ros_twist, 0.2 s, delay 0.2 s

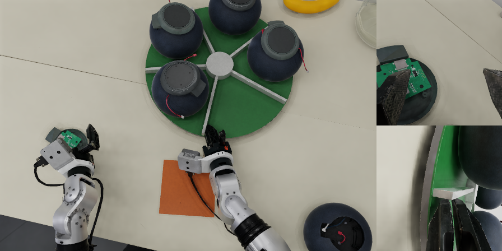R 412 -17 41, 83 37 -42, 39 14 91, 0. L 323 280 65, 81 43 -40, 58 -73 36, 73. Camera 140 -23 842, 32 7 -95, 21 -98 0

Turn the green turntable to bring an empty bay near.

right_twist: {linear: {x: 0.033, y: 0.110, z: 0.000}, angular: {x: 0.01, y: 0.00, z: 0.09}}
right_gripper: {position: 0.000}
left_twist: {linear: {x: -0.030, y: 0.023, z: -0.005}, angular: {x: 0.05, y: 0.61, z: 0.59}}
left_gripper: {position: 0.076}
